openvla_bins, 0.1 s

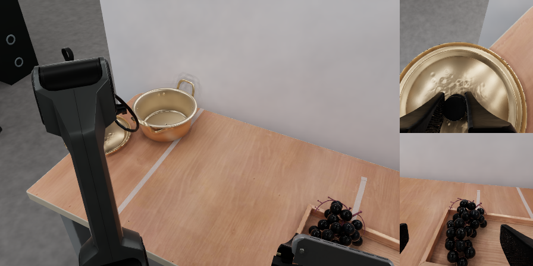R 199 182 575, 33 -31 89, 94 22 -27, 100. L -262 -18 954, -14 36 92, 95 -22 23, 23. Camera 651, 0 -75 -66

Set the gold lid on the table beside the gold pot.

128 128 128 128 128 128 255 127 128 128 128 129 128 0
